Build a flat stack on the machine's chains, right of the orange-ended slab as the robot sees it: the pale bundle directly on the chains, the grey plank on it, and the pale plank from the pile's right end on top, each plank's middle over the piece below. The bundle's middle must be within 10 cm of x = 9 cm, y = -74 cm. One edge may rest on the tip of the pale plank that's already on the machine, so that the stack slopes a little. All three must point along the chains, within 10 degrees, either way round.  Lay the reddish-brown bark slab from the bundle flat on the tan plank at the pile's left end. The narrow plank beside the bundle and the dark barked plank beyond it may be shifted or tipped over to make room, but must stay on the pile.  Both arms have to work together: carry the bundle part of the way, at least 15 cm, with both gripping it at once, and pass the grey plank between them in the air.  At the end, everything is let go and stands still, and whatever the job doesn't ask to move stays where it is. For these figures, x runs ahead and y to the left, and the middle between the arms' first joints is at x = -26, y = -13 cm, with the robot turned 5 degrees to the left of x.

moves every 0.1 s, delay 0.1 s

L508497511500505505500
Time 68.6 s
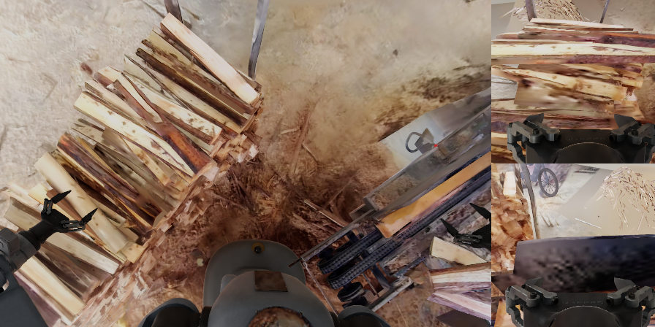C576 R662728270465557574590497544103e634706144 L377733280542559568585501447104e392704154

L515494523501509509500
L521491530501512511500
L520493528500511511500e483476519
L521493528501511512500e483474520
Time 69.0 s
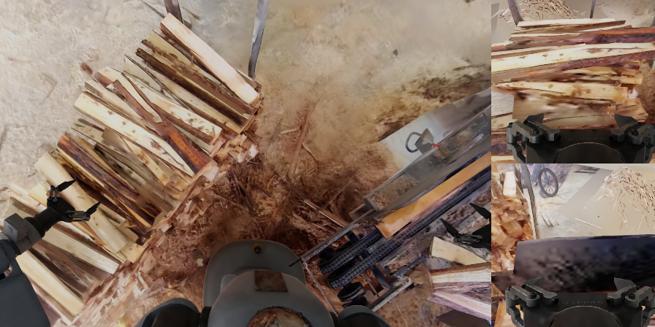C576 R662728270465557574590497544103e634706144 L384730290543564563575513436104e387700161

L521494527500511512500
L520493528500512511500
L520492529501512511500
L519493528501511511500
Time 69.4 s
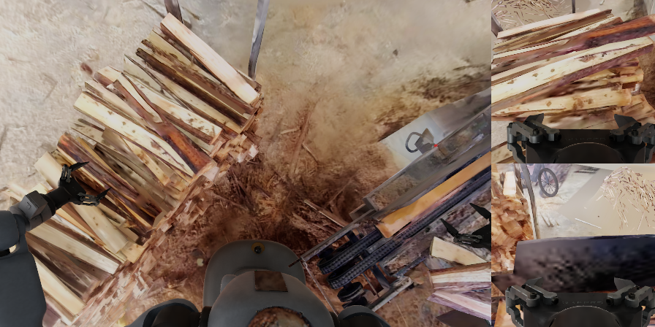C576 R662728270465557574590497544103e634706144 L393727301541571557560526425104e381692171

L519492528501511511500
L520492528501511511500
L519492527501511511500
L519493527500512512500
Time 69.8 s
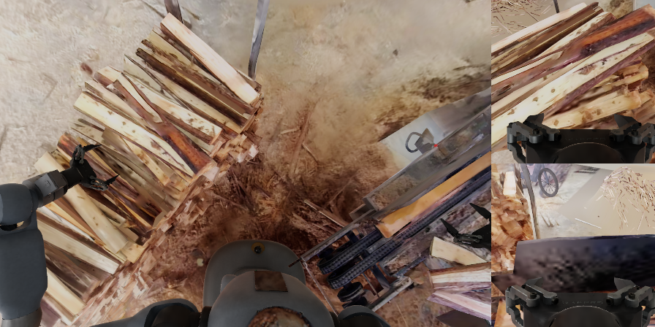C576 R662728270465557574590497544103e634706144 L401724312538576553543536417104e378687185

L520493527500512512500
L520494527500513512500
L519495526499513513500
L519495525498513513500
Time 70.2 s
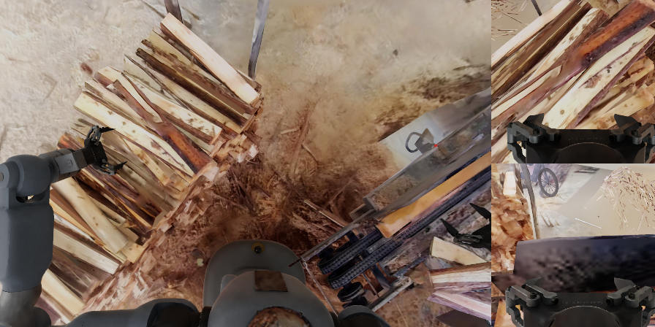C576 R662728270465557574590497544103e634706144 L408722321533582547523541412104e376682198

L519495523498514513500
L517496521498514512500
L517497519498513512500
L515499517497513513500
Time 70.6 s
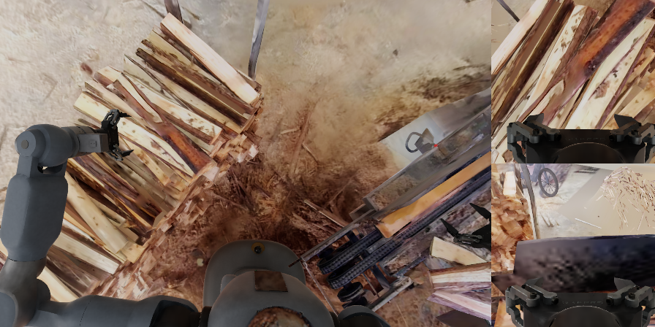C576 R662728270465557574590497544103e634706144 L417721331524589538494541409104e378675217

L516500514496513513500
L514501512496513512500
L513502511496513512500
L512503509495512513500
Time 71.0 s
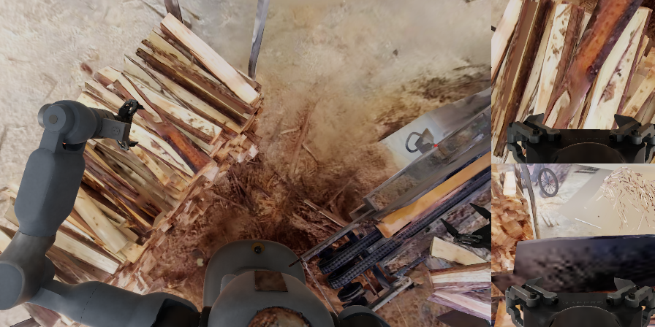C576 R662728270465557574590497544103e634706144 L423721336514594530469533411104e383669230

L513503507495512513500
L512504506494513513500e516475525
L511505505494513513500e518471523
L505501504497507508500
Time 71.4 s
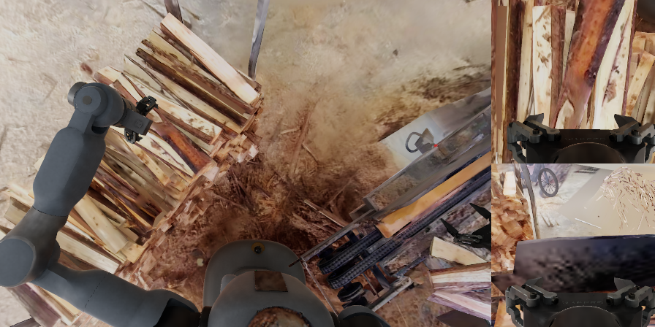C576 R662728270465557574590497544103e634706144 L429723338500598522448519417104e389662240

L504501503498505506500
L504503502497507507500
L509503503496508508500e516476513
L503502502497504505500e512475506
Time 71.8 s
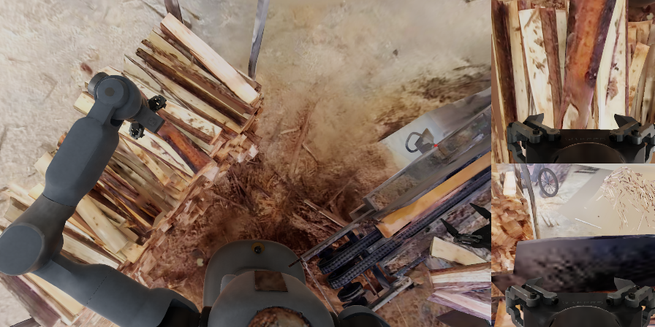C576 R662728270465557574590497544103e634706144 L431724339493598518439510422104e393656245

L501499503499503504500
L501501502499504504500
L505502502498505505500e513481507
L504503501497505505500e516477507
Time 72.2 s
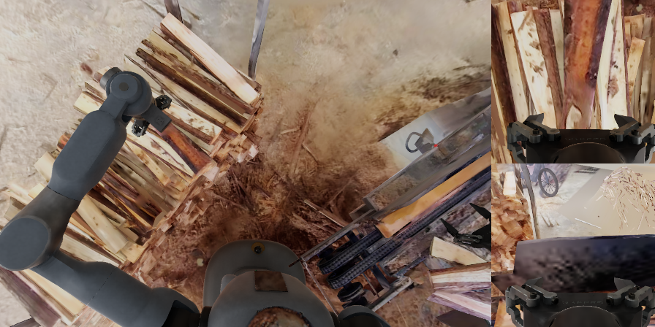C576 R662728270465557574590497544103e634706144 L433725339488598517434505425104e398650248

L502500503498505506500
L501500502499503504500
hold
Le504491499
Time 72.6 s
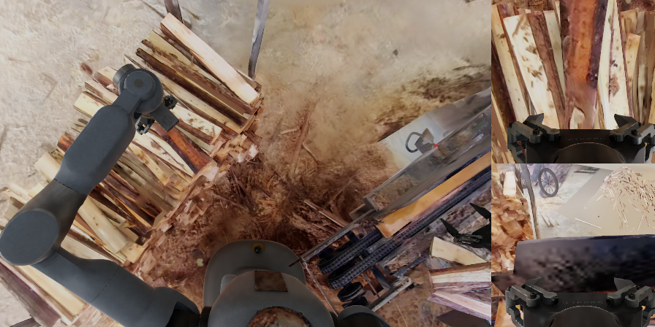C576 R662728270465557574590497544103e634706144 L434724340484597516431500428104e402644250

Le504491499
hold
hold
hold
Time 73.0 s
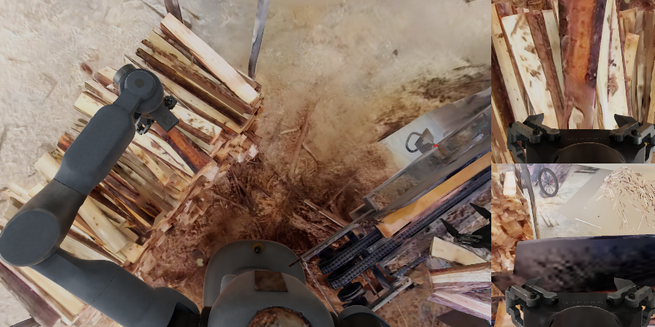C576 R662728270465557574590497544103e634706144 L433725340483597516430500428104e403643250

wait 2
L498510502500500500490
L495521504500500500490
L493526502499500500492
L494521502e506493502
L495516502e508488502
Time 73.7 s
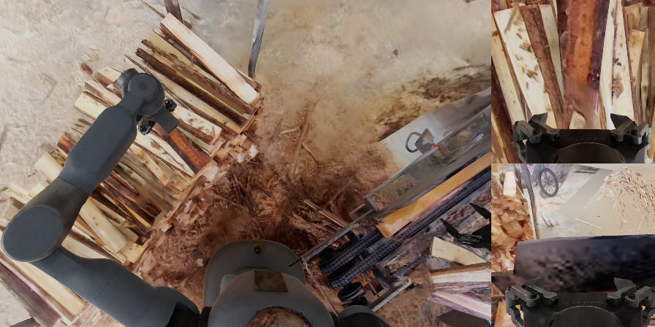C576 R662728270465557574590497544103e634706144 L432733342484598516430500428094e403644251

L495507502
L496507501
L498508502
L497509501e505493501
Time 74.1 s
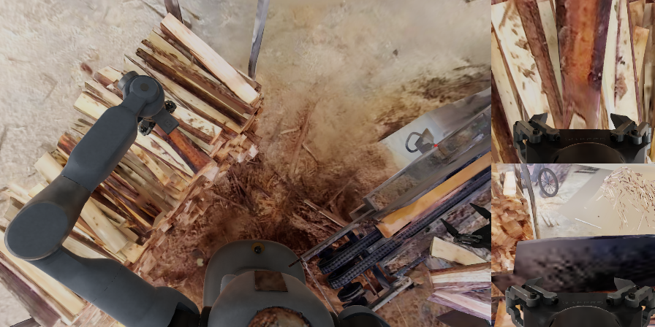C576 R662728270465557574590497544103e634706144 L431736342484597516430500428094e405642251

L497507501e507491501
L497504501
L497505501
L498505501
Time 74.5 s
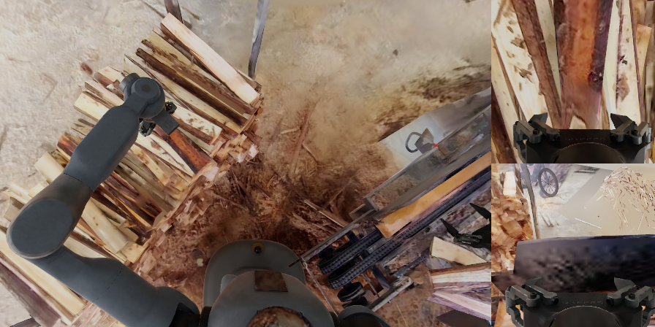C576 R662728270465557574590497544103e634706144 L431738343484597516430500428094e407640252

L498506501
L498504500e503496500
L498502500e503495500
hold
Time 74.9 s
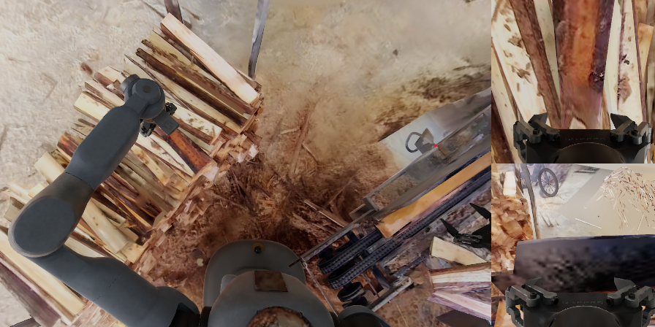C576 R662728270465557574590497544103e634706144 L430740343484597516430500428094e407640252

hold
hold
R497485500 L500500500500500500460
R495471501 L500500500500501500460
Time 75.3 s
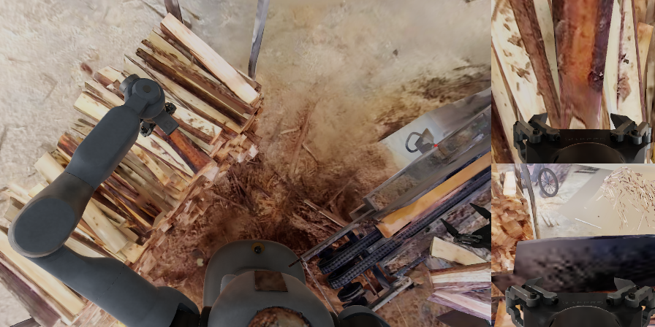C576 R662726269465557574590498544103e635704144 L430740343484597516430500428084e407640252

R488465503e505477496 L500500500500501500460
R482468503e504473494 L501500500500500500460
R475479503498498499500 L500485500500500500460
R469484506499497499500 L499471499500500500460
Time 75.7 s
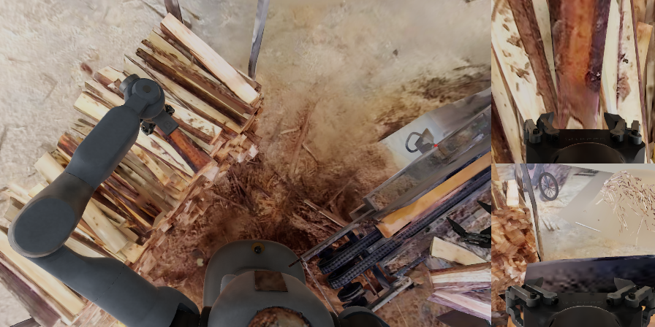C576 R656714271464557574590498544103e636698142 L430739342484598515430499429076e407638251

R464491508500497499500 L491465496e500482484
R462496507500497500500e499482492 L485470490e496483479
R462499506499497500500e499477491 L477484482501499500490
R464504505498497499500 L475494477
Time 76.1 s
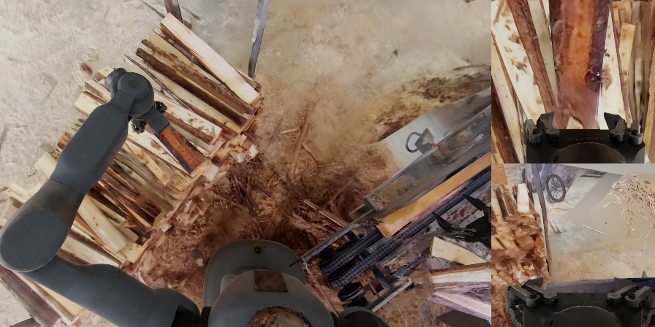C576 R642711275462557572588498548103e635695141 L424728339484597516430500429076e405634245

R462502506499497499500 L473500475
R462501506499497500500e501486498 L475499476500499501490e487497474
R461500506499497500500e502481498 L475499476e489496474
R463503506498497499500 L475499477
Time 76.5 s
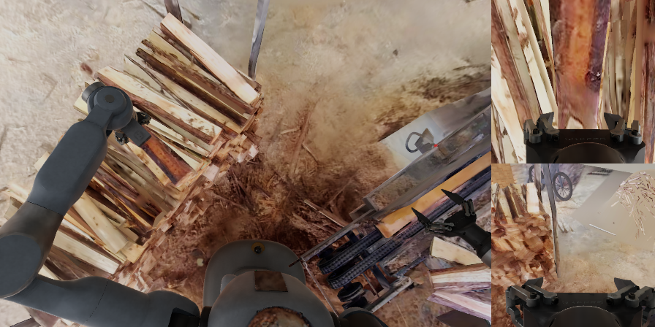C576 R627711278460558571586499550103e636690140 L413728329483597515431499428076e397635234

R461502506499496499500 L474500477
R461500506499496500500e505486504 L475500476500499500490
R461501506499497500500e505481504 L475499477e489503473
R463504505499497499500 L475499477e492501473
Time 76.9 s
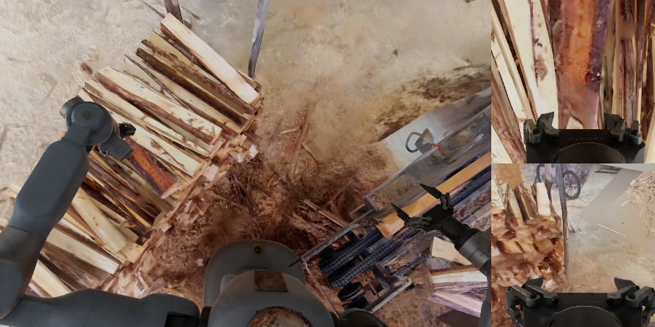C576 R613711282457559568585499553103e638686142 L401729320483597515432500427076e391638223

R461504504499496499500 L474499478500499500490
R461503505499496500500e507486510 L475500477
R461503505500496500500e507482510 L474500477
R462506504499497499500 L475499478e494504472
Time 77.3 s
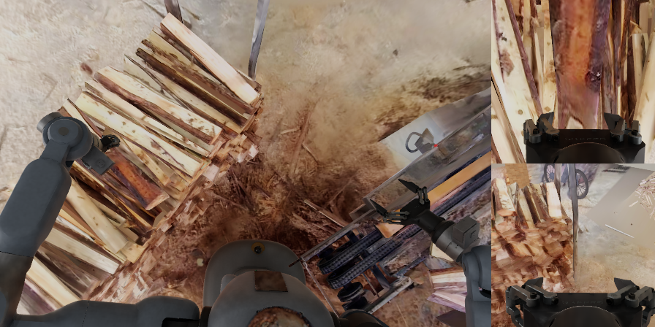C576 R598712285455560566582500557103e641681146 L390729311483597515432499426076e386641213

R461506503499496499500 L475499478501499500490e499498473
R461505502500496499500e509487516 L473497478
R462506502500496500500e509484517 L474499478
R462508501499496500500 L474500477500499500490e502496476
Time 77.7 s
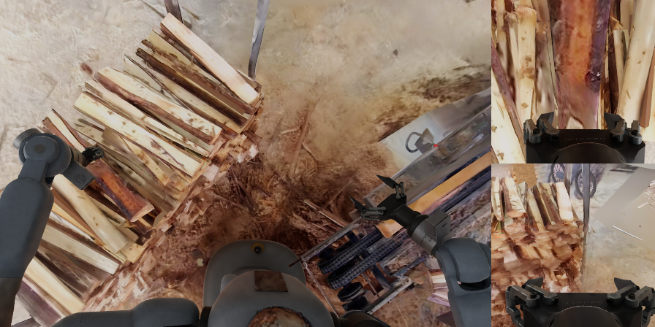C576 R583714287452560564580499560103e645678152 L379730302483597515433500426076e384643202

R462507502499496500500 L475499477e507487478
R462507502499496499500 L473498476
R462508501499496499500 L474502477501499500490
R462508501500496500500 L475502477
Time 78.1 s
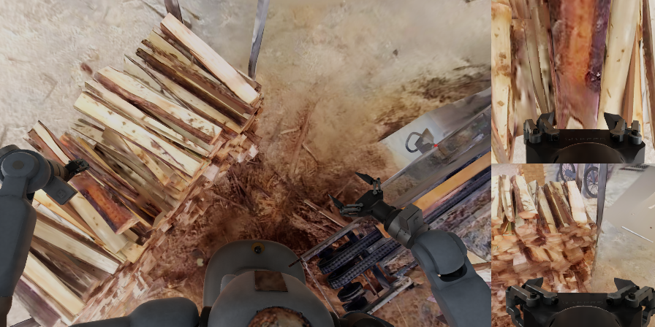C576 R569717289450561561577499564103e649677163 L368731292483598515433500425076e385642193

R462508501500496500500 L475502476500498500490e506493480
R462508501499497500500 L475503475e507492482
R462508500499496499500 L474504474
R462508500499496499500 L475505474
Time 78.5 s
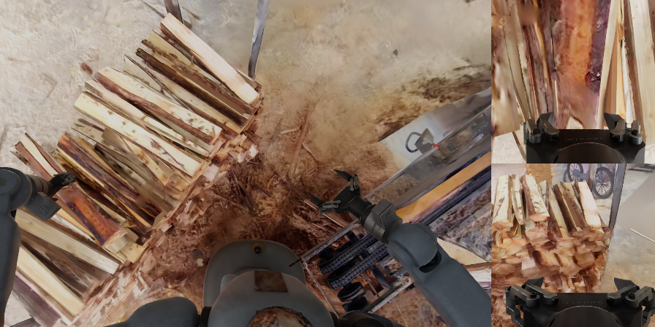C576 R554719291448561559574499567103e654677179 L358733282483598514434500425076e387639186

R463508501499496500500 L476506475
R463508501499496500500 L477507475501498501490
R463508501500497500500 L476508471e524460508
R462507501500496500500 L478510472e524461514
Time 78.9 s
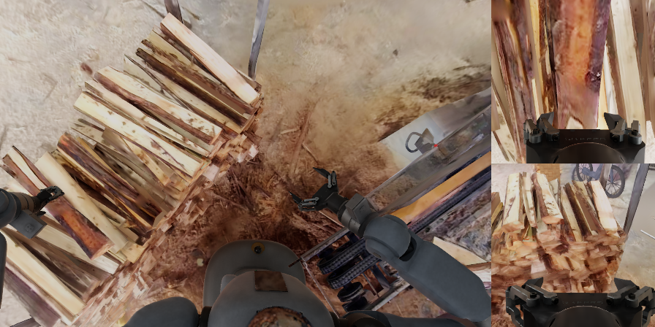C576 R540722293446562557572499570103e655679198 L350737273484597516435502424076e392633182

R462508500499496500500 L475508469
R464507503499497500500 L477510471
R464508503499497499500e485490551 L477508473e507490505
R464507503500497499500e482485549 L476507473e506492505
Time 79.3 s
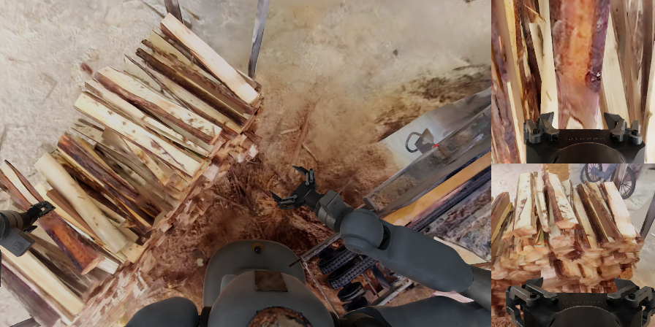C576 R524725294443562553568500573103e651680219 L341741262483597515435501424076e397625184

R466506504501497499500 L475508472499498501490
R465507504500497500500 L476509473
R465507504499497500500 L477508474e501498505
R465508504499497500500e472486541 L477508474e502495510
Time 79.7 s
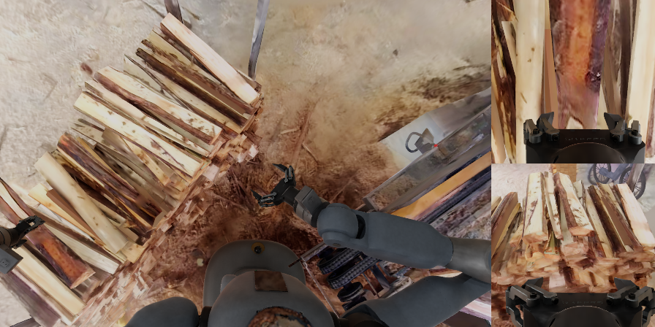C576 R512727296441562552565499576103e644677236 L333744253483598514436500423076e397624185

R465508504499497499500e470482539 L475508471
R466507505500497498500 L475508472
R465506506500497500500 L476508474501498500490e497501512
R465507505500497500500 L476507475e498498519
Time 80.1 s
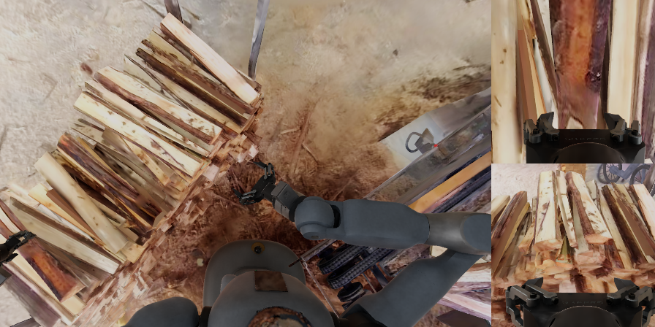C576 R495730298439563548561500579103e631672254 L323749241484598515437502423076e396625187

R466508505e465488529 L474508470
R465508505500498500500e464486527 L475509472
R466507506500497499500 L477513475e492508516
R465507506500497499500 L477516477e491508522
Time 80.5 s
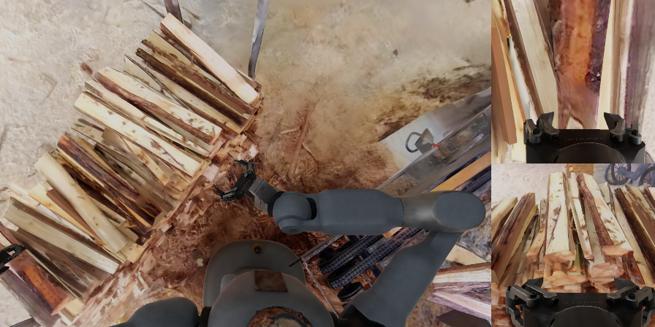C576 R481733300437564545558499581103e618670265 L314753231484597516437502422076e394627191

R479504504 L486511483
R482503504500499500500 L490512490
R479503504e479494510 L490515494
R477504503500498500500e477493510 L493519492e492510515
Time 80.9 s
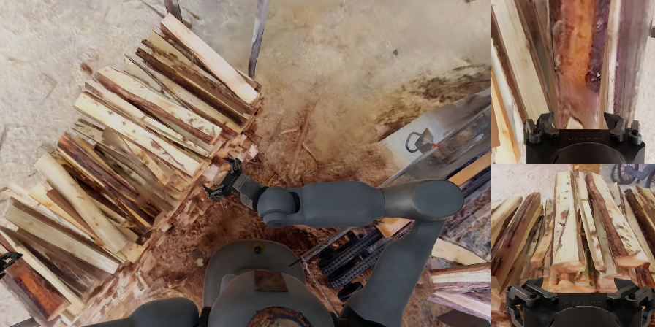C576 R471735301436564543556500583103e609670271 L309760225483598514437501422076e391630197

R488503503 L495509496e497503518
R491502503 L495507496
R489502502 L496509499
R489502502499499500500 L498511499
